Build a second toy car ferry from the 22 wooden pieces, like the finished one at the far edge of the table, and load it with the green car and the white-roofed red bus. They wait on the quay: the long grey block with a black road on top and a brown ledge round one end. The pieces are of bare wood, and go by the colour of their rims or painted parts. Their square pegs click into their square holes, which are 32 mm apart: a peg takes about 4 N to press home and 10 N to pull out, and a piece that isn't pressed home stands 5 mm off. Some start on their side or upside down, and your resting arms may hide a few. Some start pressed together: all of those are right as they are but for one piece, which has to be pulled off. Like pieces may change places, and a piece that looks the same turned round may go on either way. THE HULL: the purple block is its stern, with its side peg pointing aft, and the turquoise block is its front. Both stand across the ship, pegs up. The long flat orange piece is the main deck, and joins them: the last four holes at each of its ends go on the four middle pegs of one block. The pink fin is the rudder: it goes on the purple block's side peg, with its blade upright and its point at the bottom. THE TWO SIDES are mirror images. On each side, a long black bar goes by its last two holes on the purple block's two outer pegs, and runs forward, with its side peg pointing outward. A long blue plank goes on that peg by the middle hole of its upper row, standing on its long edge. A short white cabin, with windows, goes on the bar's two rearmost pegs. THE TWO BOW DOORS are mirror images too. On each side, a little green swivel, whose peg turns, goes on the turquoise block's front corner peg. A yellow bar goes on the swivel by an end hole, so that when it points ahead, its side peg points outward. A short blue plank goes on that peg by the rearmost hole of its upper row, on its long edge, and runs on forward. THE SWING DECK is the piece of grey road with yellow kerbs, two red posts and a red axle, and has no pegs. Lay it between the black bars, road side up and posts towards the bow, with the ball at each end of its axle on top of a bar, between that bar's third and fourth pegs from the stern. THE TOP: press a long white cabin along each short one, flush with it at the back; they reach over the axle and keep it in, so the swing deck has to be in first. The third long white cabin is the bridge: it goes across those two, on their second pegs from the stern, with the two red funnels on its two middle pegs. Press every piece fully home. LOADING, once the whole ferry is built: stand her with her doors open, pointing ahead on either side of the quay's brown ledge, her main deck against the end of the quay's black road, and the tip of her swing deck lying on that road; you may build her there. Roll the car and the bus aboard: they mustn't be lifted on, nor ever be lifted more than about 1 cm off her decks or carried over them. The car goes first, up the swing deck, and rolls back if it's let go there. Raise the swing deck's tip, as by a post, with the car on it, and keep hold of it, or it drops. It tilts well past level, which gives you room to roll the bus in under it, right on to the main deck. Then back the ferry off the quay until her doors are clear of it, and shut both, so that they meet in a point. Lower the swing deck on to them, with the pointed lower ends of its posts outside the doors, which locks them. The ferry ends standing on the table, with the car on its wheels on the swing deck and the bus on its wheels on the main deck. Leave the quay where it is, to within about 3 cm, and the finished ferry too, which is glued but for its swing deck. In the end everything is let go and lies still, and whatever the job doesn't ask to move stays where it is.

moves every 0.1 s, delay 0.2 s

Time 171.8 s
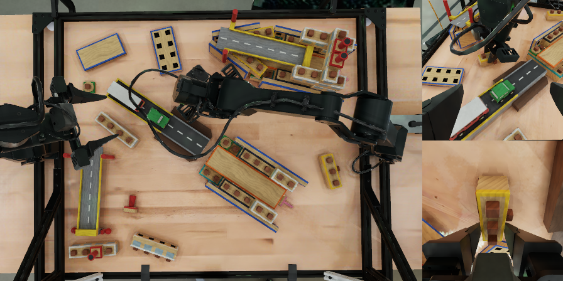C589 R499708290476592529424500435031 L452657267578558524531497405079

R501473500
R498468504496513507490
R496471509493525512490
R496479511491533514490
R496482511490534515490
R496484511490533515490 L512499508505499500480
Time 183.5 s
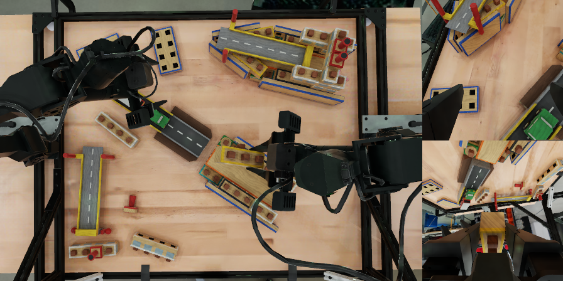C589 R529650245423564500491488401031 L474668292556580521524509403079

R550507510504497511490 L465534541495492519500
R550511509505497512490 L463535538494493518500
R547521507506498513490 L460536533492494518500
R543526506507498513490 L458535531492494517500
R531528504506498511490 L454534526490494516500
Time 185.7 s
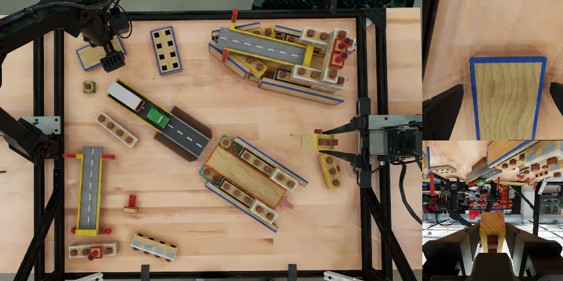C589 R563661253406533500500501400031 L434711321499600500541500409079

L500500500500500499460
L500500500500500499460
L500500500500500500460
L501500500500500500460
L501500501500500500460
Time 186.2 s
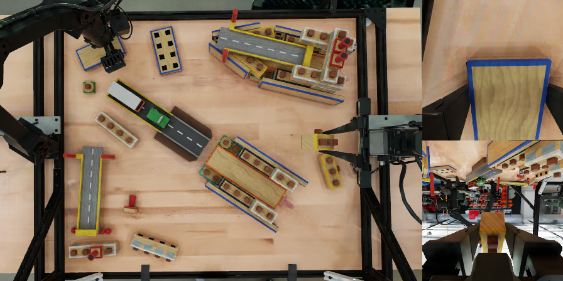C589 R563661253406533500500501400031 L434712321500600500541500409064

L500500500500500500460
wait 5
R493490502504500495490 L501485499
R486482505507501490490 L501470499
R469474507513501484490 L516457495500501492490
R456475507516502480490 L529453491500501485490
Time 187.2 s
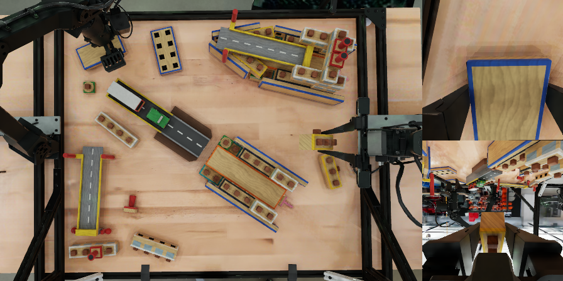C589 R560657253408539502500505400031 L434706321500600500541500409064

R445482504517500479490 L538450484500502481490
R442491502517500480490 L539449480499503481490
R441503498516498481490 L536447476498504480490
R441509495516498483490 L533446474498504480490
R443518493515497484490 L528446470497504481490
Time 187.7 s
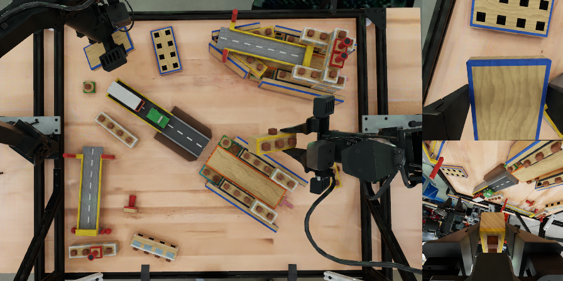C589 R534652254427566518507533406031 L451682313529596498536488407064

R445523491515497485490 L525446467497505482490
R449530490515496485490 L524452459493507483490
R452534489514496486490 L524458454490508484490
R457538488513496487490 L526478446482509489490
R460540488513496488490 L527494442477510494490
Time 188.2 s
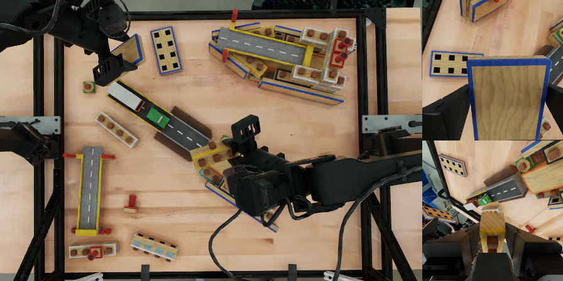C589 R507665249444577532525552419031 L464658296556582486521470407064

R471534490511496490490 L524515442474510502490
R480526492508497493490 L521527444474510507490
R491513496504499496490 L515533446474509510490
R496503500 L512532446475508511490
L506525456481506511490
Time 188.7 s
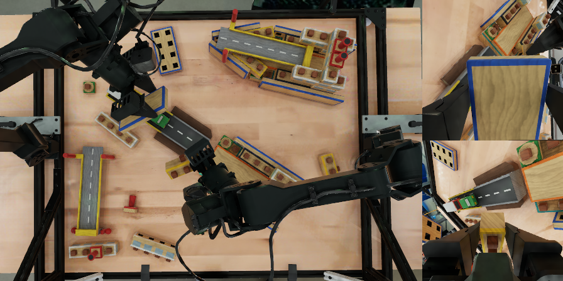C589 R495681244454578542538560430031 L476665268549568445509434426064

L503518468486505509490
L501508485493502504490
L500503495
hold
hold
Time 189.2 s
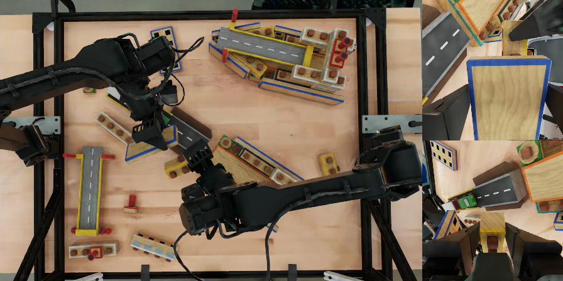C589 R495680244454578542538560430031 L478672254538560429514421441064

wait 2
R498497504 L502502496
R497492511 L504505493500501501490
R495489513 L503505494
R495489512500499500490 L501502499
R497494507
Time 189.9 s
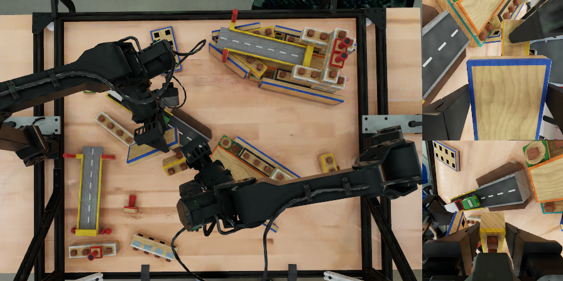C589 R493678247454578542538560430031 L479674252536560429514421440064

R499499502
hold
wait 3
L501502499
L501504497
L501504497
